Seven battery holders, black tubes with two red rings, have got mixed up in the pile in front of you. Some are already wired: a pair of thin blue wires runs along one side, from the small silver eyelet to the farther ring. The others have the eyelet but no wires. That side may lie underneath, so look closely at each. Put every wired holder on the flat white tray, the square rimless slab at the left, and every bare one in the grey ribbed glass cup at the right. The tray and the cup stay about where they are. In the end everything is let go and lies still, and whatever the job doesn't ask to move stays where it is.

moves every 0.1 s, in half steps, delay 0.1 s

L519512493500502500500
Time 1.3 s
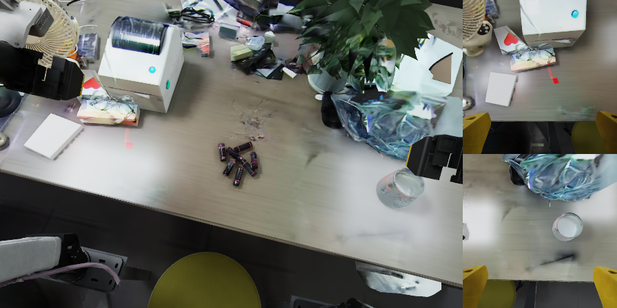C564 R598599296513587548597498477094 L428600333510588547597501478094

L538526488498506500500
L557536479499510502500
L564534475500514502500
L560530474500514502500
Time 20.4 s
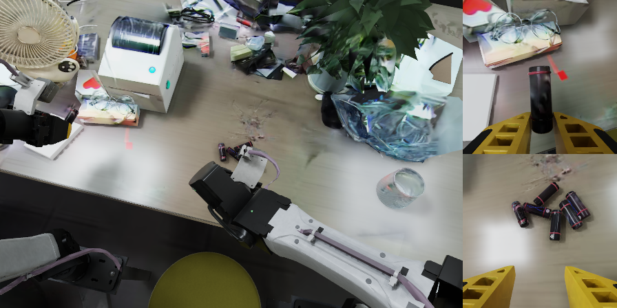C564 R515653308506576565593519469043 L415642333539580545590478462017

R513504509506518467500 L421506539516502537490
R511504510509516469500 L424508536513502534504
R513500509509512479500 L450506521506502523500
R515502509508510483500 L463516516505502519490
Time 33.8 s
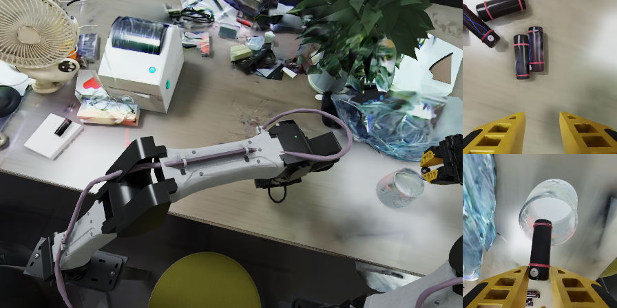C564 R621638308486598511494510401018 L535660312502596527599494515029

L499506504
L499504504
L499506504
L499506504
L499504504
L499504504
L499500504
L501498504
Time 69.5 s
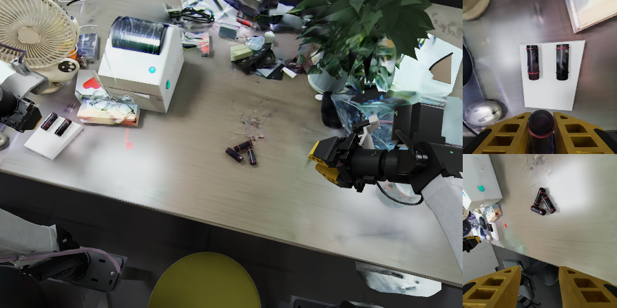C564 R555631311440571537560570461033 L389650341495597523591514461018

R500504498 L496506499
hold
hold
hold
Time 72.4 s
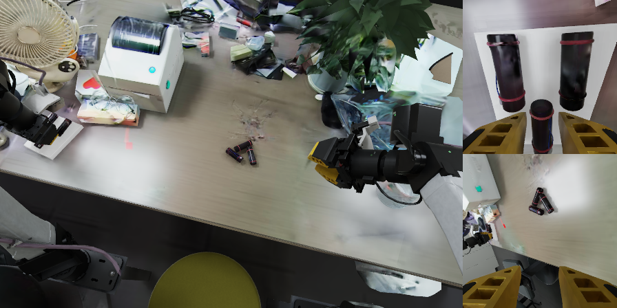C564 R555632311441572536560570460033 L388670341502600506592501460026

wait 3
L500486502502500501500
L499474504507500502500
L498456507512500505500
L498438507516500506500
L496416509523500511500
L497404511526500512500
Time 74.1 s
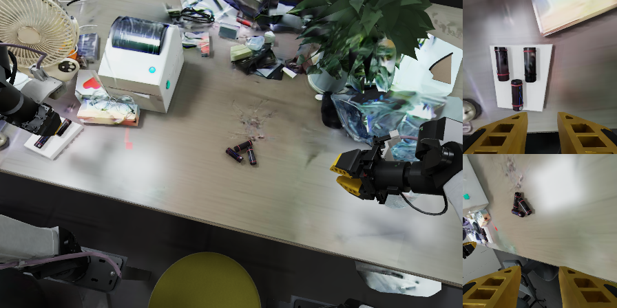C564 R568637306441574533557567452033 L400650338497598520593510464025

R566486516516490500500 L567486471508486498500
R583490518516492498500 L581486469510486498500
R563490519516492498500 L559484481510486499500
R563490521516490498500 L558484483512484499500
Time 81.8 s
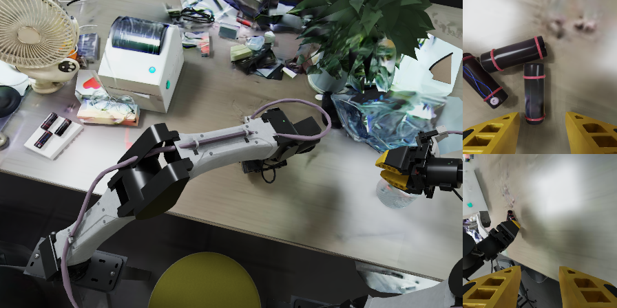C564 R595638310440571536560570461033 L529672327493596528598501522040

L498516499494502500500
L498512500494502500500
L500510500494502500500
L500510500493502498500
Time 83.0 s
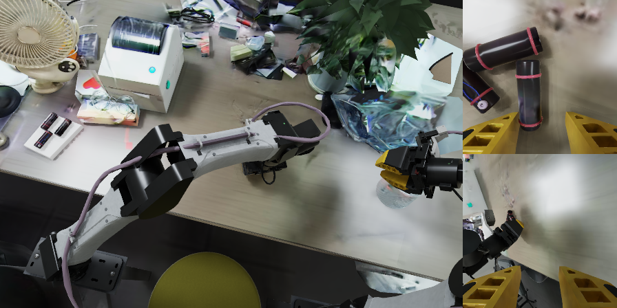C564 R595638310440571536560570461033 L530674326494596526598501520040

L494502500
L494502500
L494502500499500502470
L494502500499500502470
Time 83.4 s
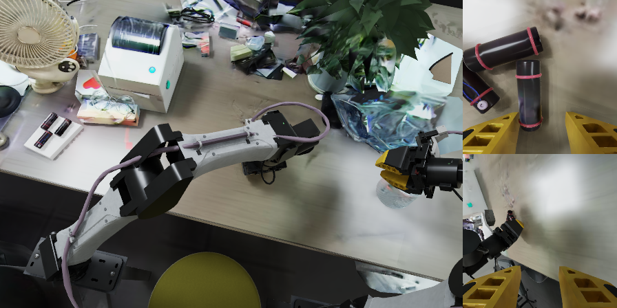C564 R595638310440571536560570461033 L530674326494597526598500520040

L498502500499500502485
L500500500500500500492
L500500500500500500492
L500500500500500500492
L500488502
L503474503503500497490
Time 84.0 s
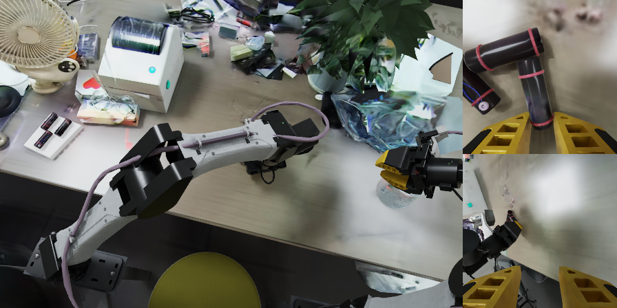C564 R595638310440571536560570461033 L530674326494597525598500520018

L505454505506500492490
L512432505509500485490
L514406507512500481490
L519380510514500476490
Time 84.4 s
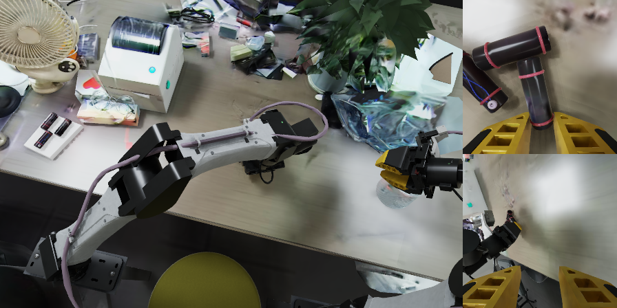C564 R595638310440571536560570461033 L529673326493597525598501521018

R489500499 L520382505508506465490
R478500495503500503500 L516400500499512457490
R465498490504500509500 L511420493492516453490
R449496488508498515500 L507430486488520453490
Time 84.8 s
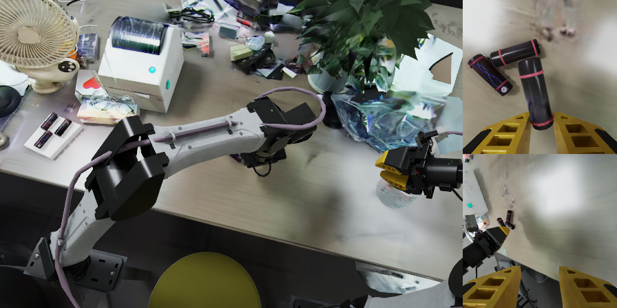C564 R595638310440571536559570460033 L529662326505596526598489519018

R433488490514496521500 L509434479488524452490
R423484491517496525500 L512432476487526450490
R417482492518496529500 L512430474487526450490
R416482493518496529500 L512428472489526449490
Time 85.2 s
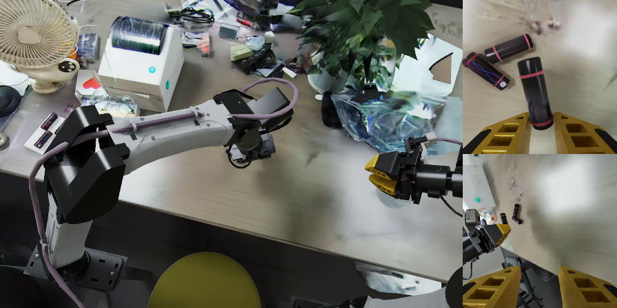C564 R588639308434565538553576463033 L527657325531594517594467513018

R416482495518496530500 L513428470491526447490
R416480493519496532500 L512430468491526447490
R416480493517496533500 L510430466491526447490
R416478493517496533500 L510430465491526447490
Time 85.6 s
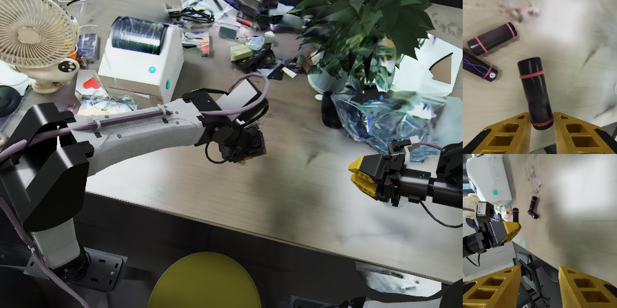C564 R577638307427553542545585471033 L527653323553584508584447507018

R416478493515496535505 L507430463492524444490
R417478490513496536505 L507430463494524444490
R417478490509496537500 L504430460494524446490
R417478488508496539500 L502432458494524446490
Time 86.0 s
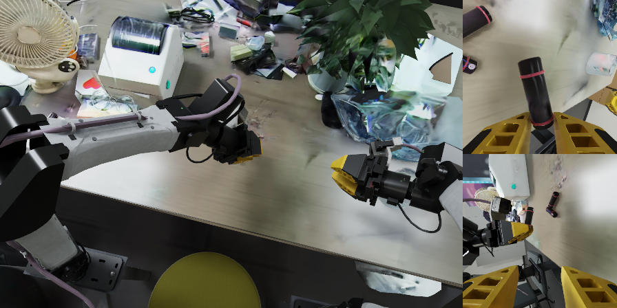C564 R566637308421540546536592483037 L526649320573568500568427503018

R416480486502496541500 L500434459492522446490
R415484481494494543500 L497434457492522446490
R416488480487494545500 L495438456491520447490
R418494480481492546500 L493440454489520447490
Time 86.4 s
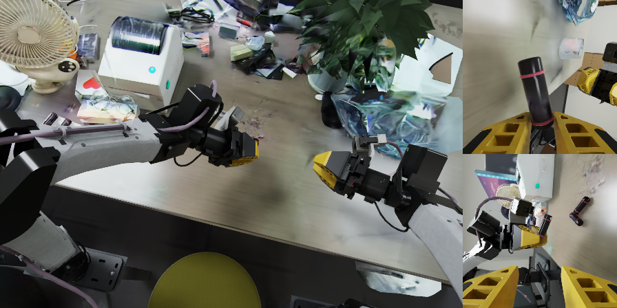C564 R556634312416522550527596502037 L525644317589546493546411497018

R422504479471492547500 L491444455486518452490
R433516482461492543500 L489450457486516460490
R447532487456494536500 L491462463484514469490
R459532494459498527500 L493474471484512477490
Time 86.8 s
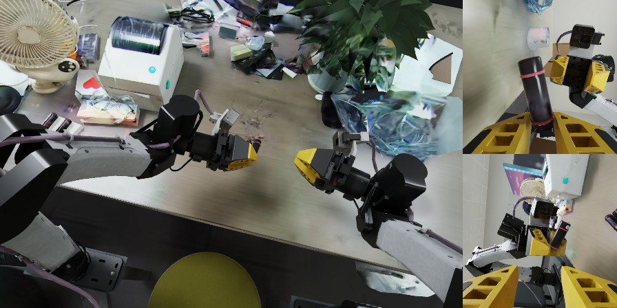C564 R545630312412505546511599511037 L523638313597521487520402494018

R467526498470500518500 L497486478485510483490
R473520499478502512500 L497494482486508487490
R477518500485504508500 L498492484487508489490
R479518499489504505500 L498492486489508490490
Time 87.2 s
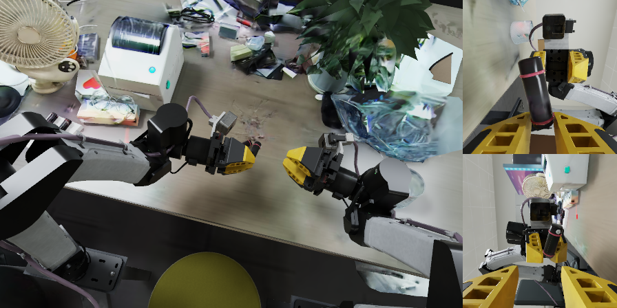C564 R540632312410502544503600501037 L522636310598509483508400496018

R477518500491504504500 L501490487491506490490
R477518500493502504500 L501492489493506489490
R483516498495502503500 L502494491492504494490
R489516497492502502500 L502496493493504498490
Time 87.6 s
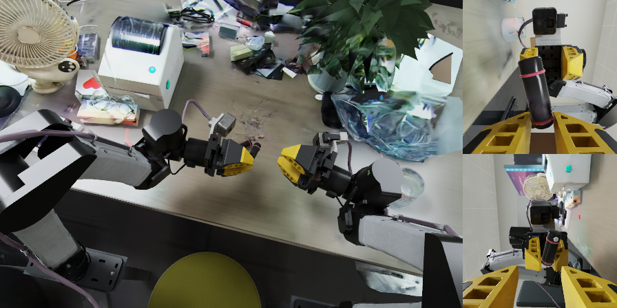C564 R538632313410501544501600500037 L522635309598503482503400497018

R493512496494502501500 L502492493495504497490
R492512494 L503490495
R492512494 L505492495
R492512494 L503494497
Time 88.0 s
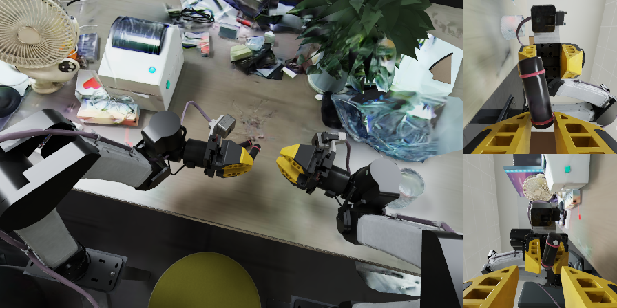C564 R537632314411501545500600499037 L521635308598502481502400500018

R494512493 L503494497
R497508495 L504492499
R499506496 L504494499
L504494499
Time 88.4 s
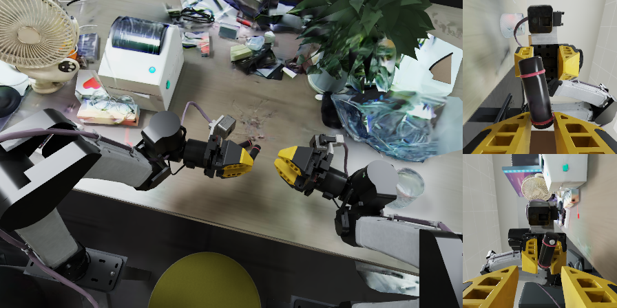C564 R536634313411501545500600497037 L521635308598502480502400502018

L504494501
L502496501
L503496503
L503496503
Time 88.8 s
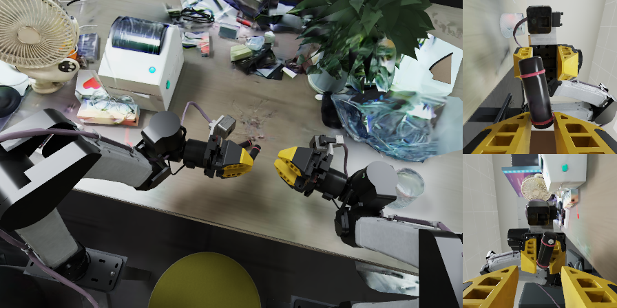C564 R536634313411501545500600497037 L521635308598501480502400502018

L502494501
L502496501
hold
hold
hold
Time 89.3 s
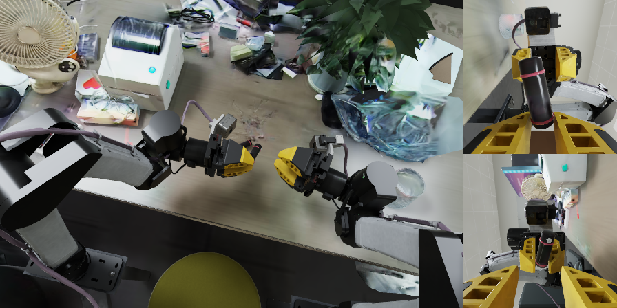C564 R536634313411501545500600497037 L522634308598501480501400501018

hold
R488504509491502504500
R475510517480502509500
R466512527472504513500
R468506535473506515500
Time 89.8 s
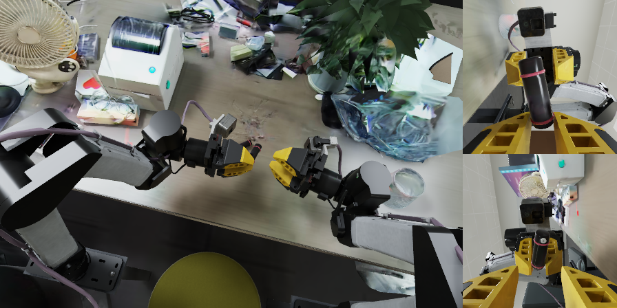C564 R533636313410502544498600490037 L522634308598501480501400501018

R480494536482508511500
R485486537491508506500
R484484535499506504500
R484486533
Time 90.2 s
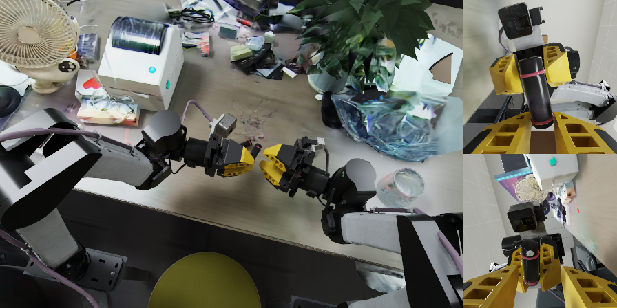C564 R529638315411503545493598480037 L522634308598501480501400501018

R485488529
R490482525504504501500
R490482525506504500500
R488484526
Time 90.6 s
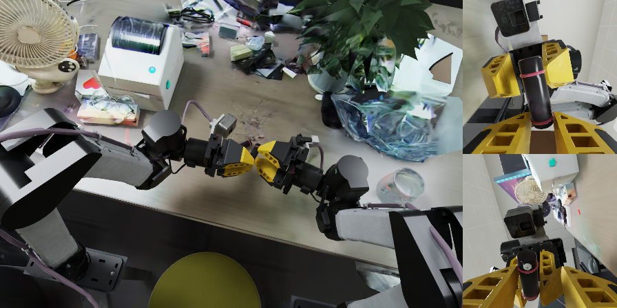C564 R526638317411503546492597478037 L522634309598501480501400501018

R486486526
R489486523
R495486520
R499486519
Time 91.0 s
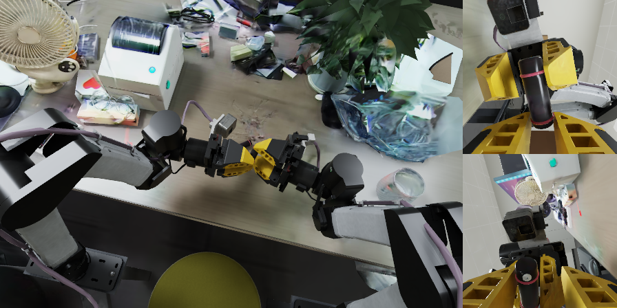C564 R524638319411503546492597479037 L522634309598501480501400501018

R498486517
R500486516
R499488513
R500494508
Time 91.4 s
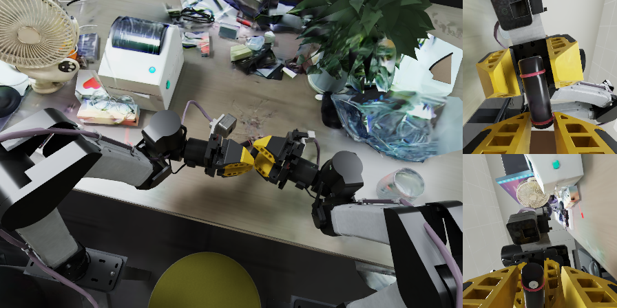C564 R524637320412502547492598480037 L522634309598501480501400501018

R501498504
hold
hold
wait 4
R500500500500500500472
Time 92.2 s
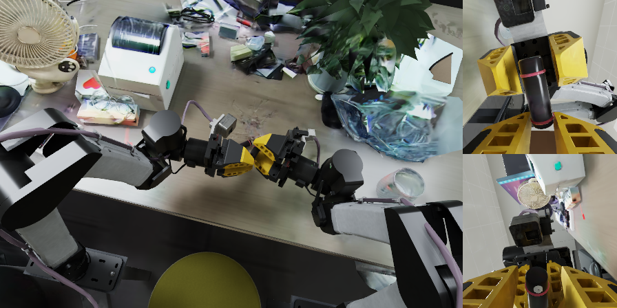C564 R524637321412502547492598481037 L522634309598501480501400501018

R500500500500500500472
R500500500500500500487
R500500500500500500493
R500500500500500500493
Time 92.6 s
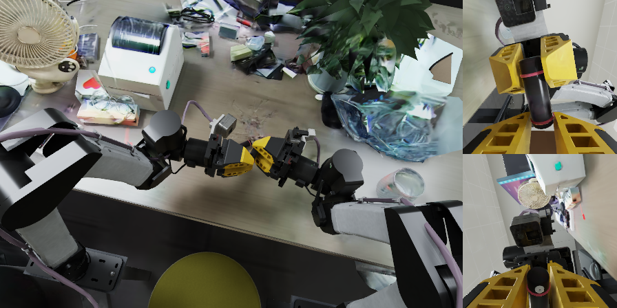C564 R524637321412502547492598481017 L522635309598501480501400501018

R500500500500500500493
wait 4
L500498500500500500517
L500498500500500500517
L500498500500500500511
hold
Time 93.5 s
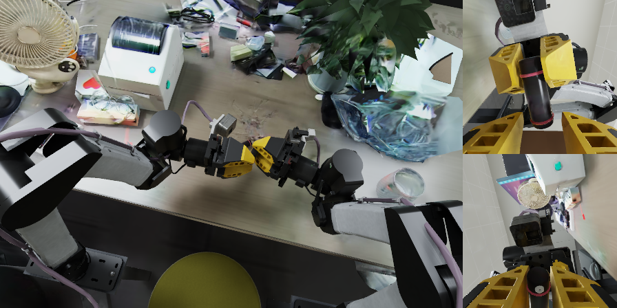C564 R524637321412502547492598481017 L522635309598501480501400501033

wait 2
R522500490 L482504511
R546498480 L464508522499500504500
R569500470495500487490 L466514521492500518500
R583498460491502473490 L473516517487500530500
R562476459510498473490 L486488503500504516500
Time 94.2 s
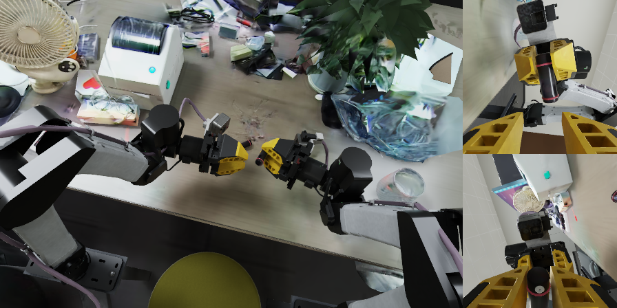C564 R531640320414511549494595468017 L518640312598510482512401511033

R560462466527494466490 L494468510509502512500
R567472473521494460490 L493482514502500522500
R560466485528494464490 L493486514503500518500
R565452496542492461490 L498482523508496516500
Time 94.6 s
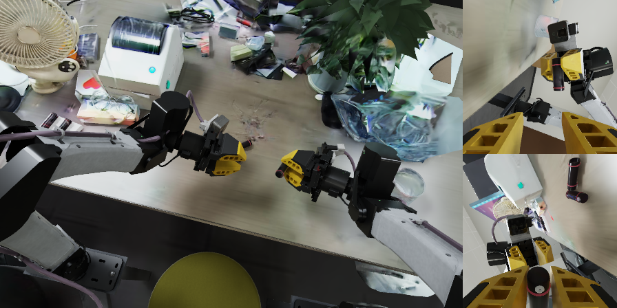C564 R542641314417530547507589456017 L517641312594525479529406518033

R572462492530492457490 L500488525503494522500
R563468494527494462490 L499490521504494517500
R569466503532492457490 L502488524505492519500
R578472499523494453490 L502496522499490527500
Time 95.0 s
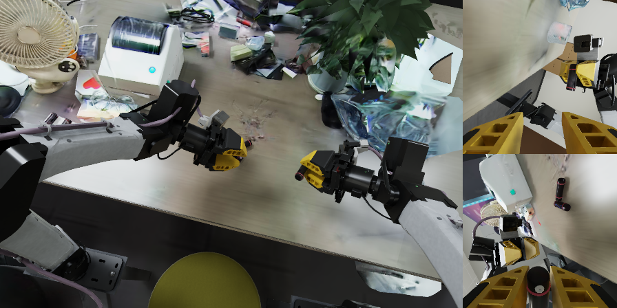C564 R552639312422543546522587456017 L517641315590537480542412522033

R571478503523496459490 L503494518502490522500
R576484505522496455490 L505498521502490524500
R582492500511498454490 L504510517496488532500
R573496502509498461490 L507510513496490526500
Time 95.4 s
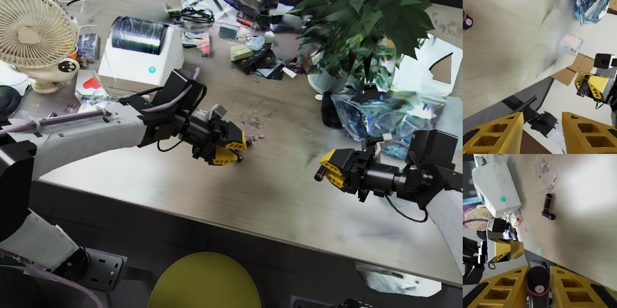C564 R563635310431556547538582458017 L516640318585550483553420528033

R578496505508498457490 L510518516497488528505
R584498499501500456490 L505530513490486535505
R574498500503500462490 L507528511491486529500
R581498500502500458490 L508526515491484531500
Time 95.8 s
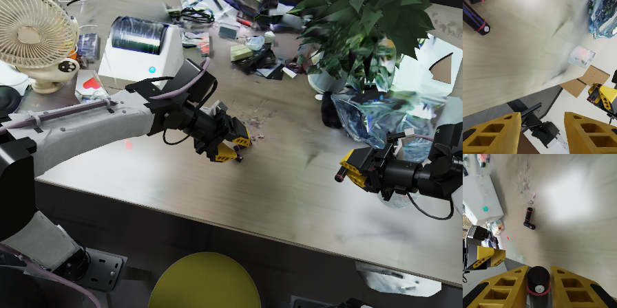C564 R574635310444568546553573457017 L517641320577562486563429532038

R584500497497500457490 L505528513487480536500
R576498499499502463490 L505526511489482532500
R581498500496502462490 L505528513491478531500
R586500497493502458490 L503530514490476535500
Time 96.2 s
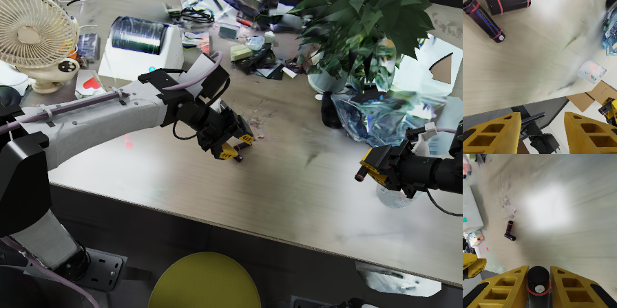C564 R585634310458579545565561455017 L518643322567573489571441539038

R576500499495502464490 L503528512491478531500
R581500496494502460490 L503530512492476533500
R588498496492504459490 L501532512491472537500
R578496497493504465490 L502530510493476531500
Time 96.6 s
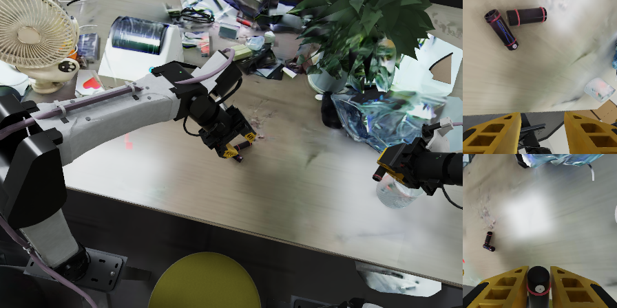C564 R596634311474587543574546452017 L518644324556583492575454547038

R582498498493504463490 L501532510494474533500
R588498498490504459490 L496534509495470536500
R578498497491504465490 L501530510495474530500
R584504497490504461490 L500534508498472532500
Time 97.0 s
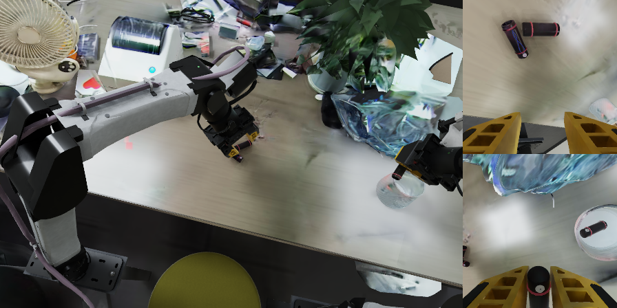C564 R608634312491592539580530448017 L519647326543590496576467556038

R591508500491504457490 L496536509497468536500
R581506502493504463490 L496532507498472532500
R567522497492504469490 L498532507501474529500
R555532496496504474490 L495530505501474527500
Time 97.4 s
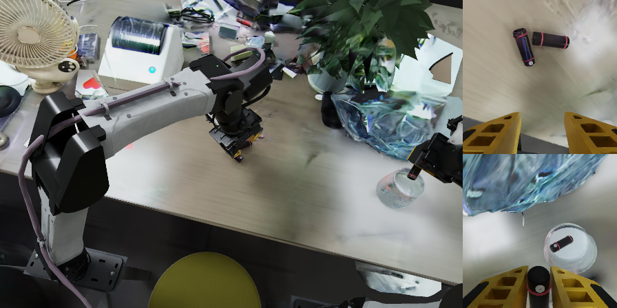C564 R618635313508593536583513446017 L520649327530595499574478564038

R546542493495504479490 L495528505501476527500
R532554481488504486490 L495528503500478525500
R524548481489502488490 L494526501501482520500
R518536481492502494490 L496530501503484518500
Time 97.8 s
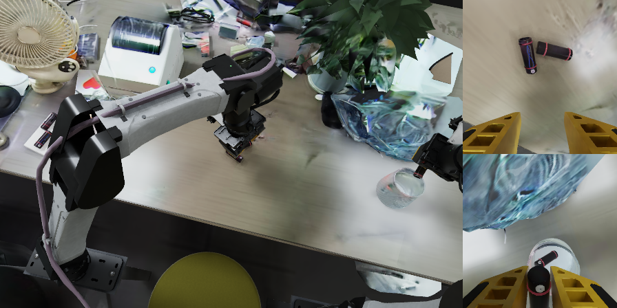C564 R624638315518591536584505445017 L520650328521598502570483569038

R510524481493502496490 L496534499500484516500
R508518483 L496538499500486516500
R507518486 L493540498498486517500
R505518486 L493538496500486516500
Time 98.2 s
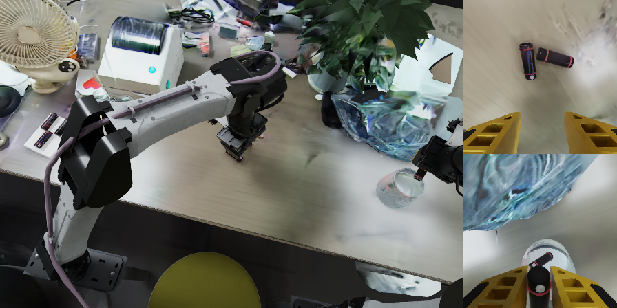C564 R625640314521592534583501445017 L520653329516599504567486573038

R505518486 L495536495500486516500
R503514489 L495530495500488515500
R504506493 L495526495499490513500
R501502498 L493522496498492509500
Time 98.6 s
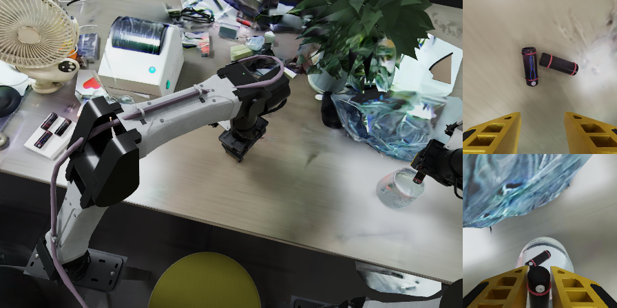C564 R626643313522592532583500444017 L520656329511599506565488575038

L495518495498494509500
L494518493498496509500
L494518493498496507500
L496518493498496507500
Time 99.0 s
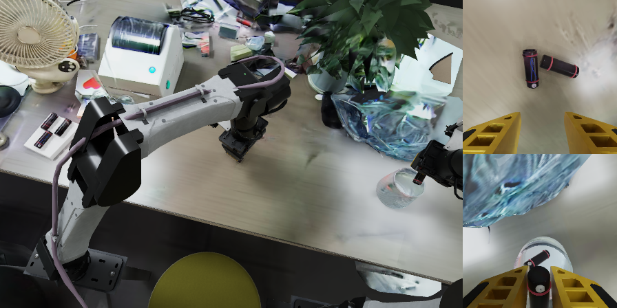C564 R626643312522592532583500444017 L520656330510599506564489576038

L497512495
L497510495
hold
hold
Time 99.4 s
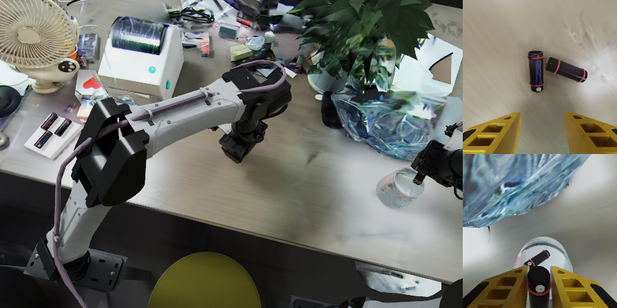C564 R626643312522592532583500444017 L520659329507600505563492577038

hold
R502504500511500493490 L500502500
R502508500521500486490 L500508498
R496506491527500483490 L498514499
